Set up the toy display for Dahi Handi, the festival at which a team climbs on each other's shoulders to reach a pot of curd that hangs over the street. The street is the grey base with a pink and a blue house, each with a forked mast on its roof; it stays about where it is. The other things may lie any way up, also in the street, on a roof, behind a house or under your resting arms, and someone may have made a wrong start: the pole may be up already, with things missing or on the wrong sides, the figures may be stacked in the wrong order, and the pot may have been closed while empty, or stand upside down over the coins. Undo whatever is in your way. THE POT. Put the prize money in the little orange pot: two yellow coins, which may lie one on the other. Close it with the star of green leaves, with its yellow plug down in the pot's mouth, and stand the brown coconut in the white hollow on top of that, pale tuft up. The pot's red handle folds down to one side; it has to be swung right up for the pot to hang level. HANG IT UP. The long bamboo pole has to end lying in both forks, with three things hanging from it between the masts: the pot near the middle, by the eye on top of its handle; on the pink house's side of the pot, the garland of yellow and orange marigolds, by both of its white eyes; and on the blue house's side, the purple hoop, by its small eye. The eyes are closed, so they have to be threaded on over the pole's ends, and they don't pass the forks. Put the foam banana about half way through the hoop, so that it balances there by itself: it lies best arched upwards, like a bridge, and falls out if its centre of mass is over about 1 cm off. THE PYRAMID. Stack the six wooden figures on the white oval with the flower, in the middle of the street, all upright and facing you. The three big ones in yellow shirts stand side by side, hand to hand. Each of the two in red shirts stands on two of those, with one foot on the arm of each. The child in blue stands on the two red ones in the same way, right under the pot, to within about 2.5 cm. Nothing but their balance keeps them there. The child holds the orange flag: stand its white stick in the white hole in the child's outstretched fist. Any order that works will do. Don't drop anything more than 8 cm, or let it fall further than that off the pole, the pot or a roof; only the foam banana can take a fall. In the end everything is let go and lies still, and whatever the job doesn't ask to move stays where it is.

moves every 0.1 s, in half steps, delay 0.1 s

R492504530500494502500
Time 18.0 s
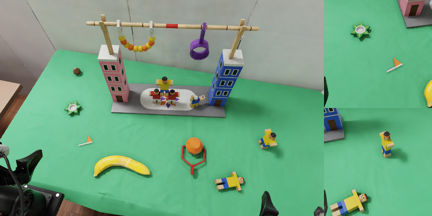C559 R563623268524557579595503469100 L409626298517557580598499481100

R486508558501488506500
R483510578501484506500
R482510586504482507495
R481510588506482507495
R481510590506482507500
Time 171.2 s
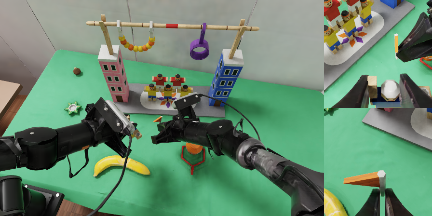C559 R494647324441567545578533552004 L476635321562558553562505422026

R546466496533492484497 L551554538494528501490
R544468496533492484497 L551548536494526499490
R531478499522496489497 L553546537494526499490
R516486500513500495497 L553544537493526497490
R509492502506502499497 L549540536493524495490
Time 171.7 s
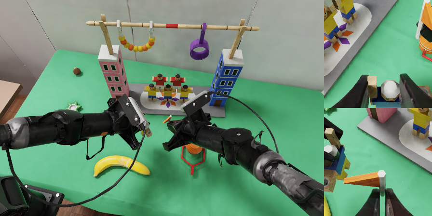C559 R500643323443563552577519561004 L485648329568562539548503412026

R509494502 L536526525495518495490
R509494502 L535516519497516495490
R506494501 L536512516499516494490
R504494501 L536510514498514492490
R504496501 L532508513498512492490
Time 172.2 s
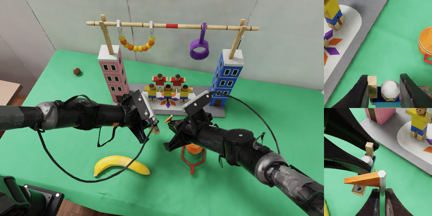C559 R501642323443563553577518561004 L491654333572563530538500408026

L527506512499510494490
L525502511499508494490
L523502509499508494490
L521502510497506495490
L521502510497506495490
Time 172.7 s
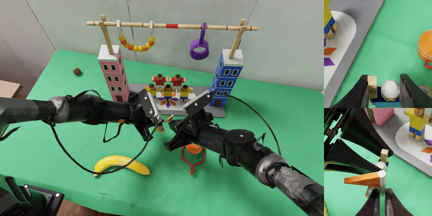C559 R501642323444563554577517561004 L495656335574562526533500406026

L518500508497506495490
L513498503497504495490
L509496502497502495490
L507496503497500495490
L507496503497500495490
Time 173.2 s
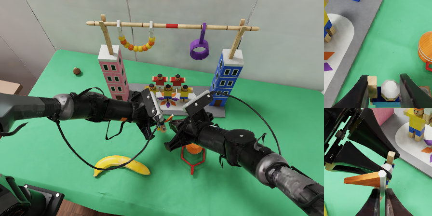C559 R501642323444563554577517561004 L496657336575562524531499405026

L507496503
L507494503
L504496501
hold
hold
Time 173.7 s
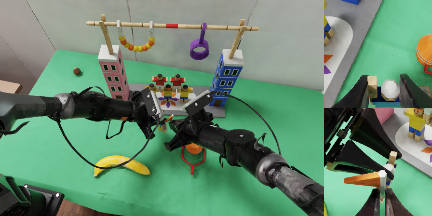C559 R501642323444563554577517561004 L497656336576561523531497405026

hold
hold
hold
R504494499501504494497
R508486500500508490497
R509484502501512487497
